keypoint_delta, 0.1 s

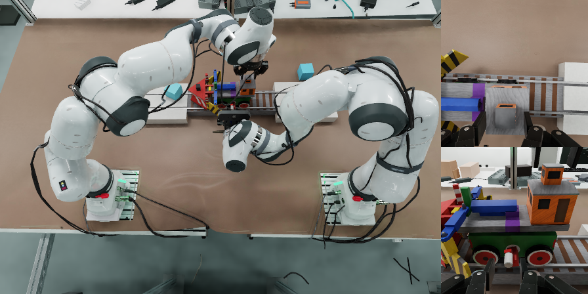R 34 1026 564, -1 49 87, 100 0 1, 36. L 100 914 669, -2 99 13, 100 1 4, 50. Camera 1157, -2 93 36, 100 2 0

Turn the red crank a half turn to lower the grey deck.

R499508509500501499500501499 L498508501499500500508502501
